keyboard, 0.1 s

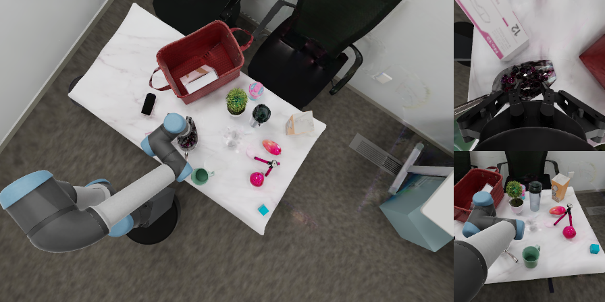R -192 1080 141, 0 100 0, 31 0 95, 48. Camera 1154, 1 100 4, 100 -1 0

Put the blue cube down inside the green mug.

> d7 r12 s6 e1
